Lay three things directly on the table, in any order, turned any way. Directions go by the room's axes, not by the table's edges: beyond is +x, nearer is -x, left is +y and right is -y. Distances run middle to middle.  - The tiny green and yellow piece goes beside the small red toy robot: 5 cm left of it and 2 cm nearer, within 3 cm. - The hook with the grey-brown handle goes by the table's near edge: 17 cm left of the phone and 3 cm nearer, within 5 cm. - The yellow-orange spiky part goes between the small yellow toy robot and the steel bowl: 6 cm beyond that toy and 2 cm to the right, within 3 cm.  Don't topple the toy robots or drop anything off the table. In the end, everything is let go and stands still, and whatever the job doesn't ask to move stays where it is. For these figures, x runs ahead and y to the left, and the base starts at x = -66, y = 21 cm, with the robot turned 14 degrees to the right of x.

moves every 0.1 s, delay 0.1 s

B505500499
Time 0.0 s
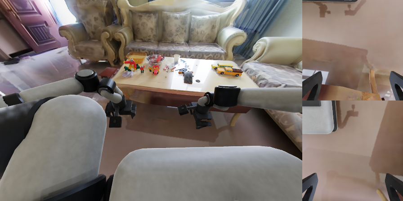C545 R562610324501600499497501600089e617523273 L466601322496600499400496495089e410536262

B510499500
B515498500
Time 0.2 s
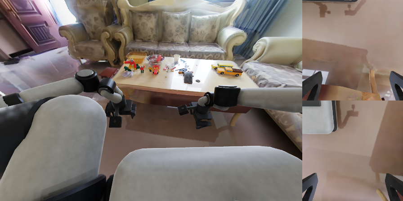C545 R562610324501600499497501600089e617523273 L466601322496600499400496495089e410536262

B518497500
B519497500
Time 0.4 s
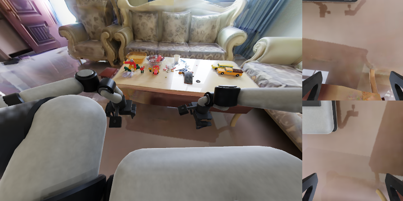C545 R562610324501600499497501600089e617523273 L466601322496600499400496495089e410536262

B519496500
B519497500
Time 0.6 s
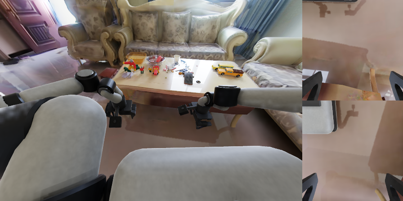C545 R562610324501600499497501600089e617523273 L466601322496600499400496495089e410536262

B519496500
B519497500
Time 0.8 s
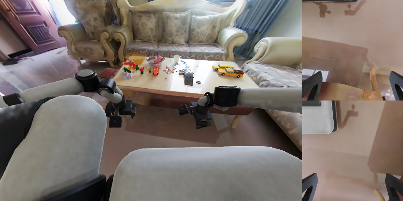C545 R562610324501600499497501600089e617523273 L466601322496600499400496495089e410536262

B519496500
B519496500
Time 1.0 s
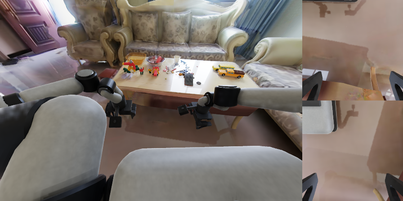C545 R562610324501600499497501600089e617523273 L466601322496600499400496495089e410536262

B519496500
B519496500
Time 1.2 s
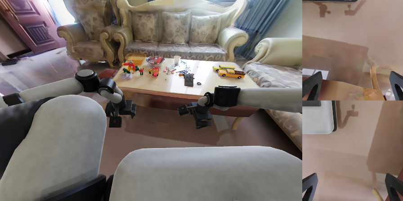C545 R562610324501600499497501600089e617523273 L466601322496600499400496495089e410536262

B519497500
B520497500
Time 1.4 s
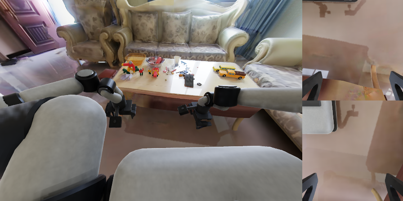C545 R562610324501600499497501600089e617523273 L466601322496600499400496495089e410536262

B520497500
B520496500
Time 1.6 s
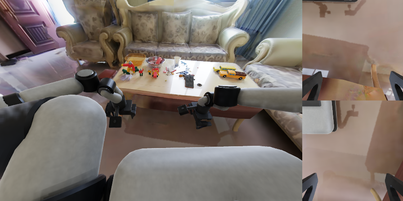C545 R562610324501600499497501600089e617523273 L466601322496600499400496495089e410536262

B519496500
B519496500
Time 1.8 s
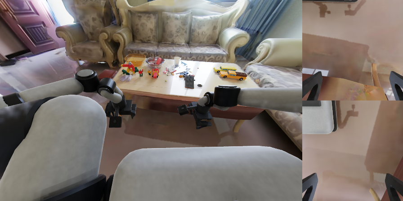C545 R562610324501600499497501600089e617523273 L466601322496600499400496495089e410536262

B519496500
B519496500
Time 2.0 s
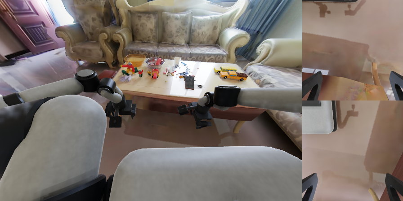C545 R562610324501600499497501600089e617523273 L466601322496600499400496495089e410536262

B519496500
B519496500
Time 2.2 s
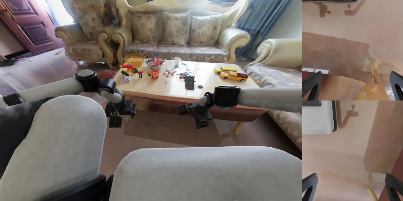C545 R562610324501600499497501600089e617523273 L466601322496600499400496495089e410536262

B519497500
B519497500
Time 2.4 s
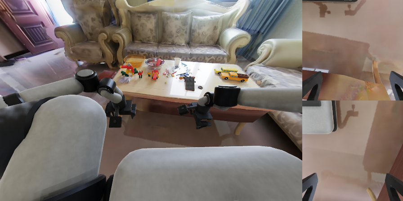C545 R562610324501600499497501600089e617523273 L466601322496600499400496495089e410536262

B520497500
B520496500
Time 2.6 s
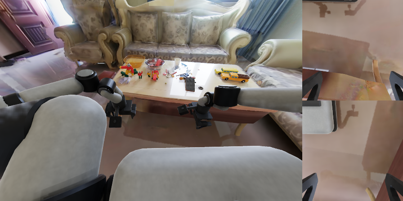C545 R562610324501600499497501600089e617523273 L466601322496600499400496495089e410536262

B520496500
B519496500
